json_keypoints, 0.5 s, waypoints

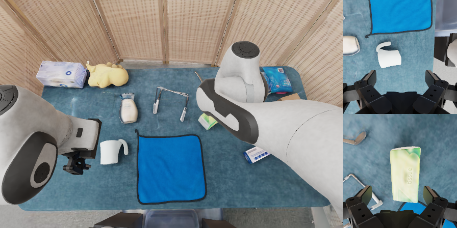R 577 -157 163, 0 1 -100, -77 -64 -1, 85. L 322 262 305, -4 -1 -100, -100 -5 4, 85. Camera 241 -3 866, 36 4 -93, 7 -100 -2
{"right": {"points": [576.9, -158.0, 282.6, 617.5, -123.5, 163.0, 537.2, -191.1, 162.2]}, "left": {"points": [326.8, 263.1, 424.7, 269.9, 259.3, 306.8, 374.6, 264.2, 302.7]}}

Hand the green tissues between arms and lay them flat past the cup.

{"right": {"points": [571.4, -169.9, 202.1, 611.7, -135.2, 82.5, 532.2, -203.3, 81.7]}}
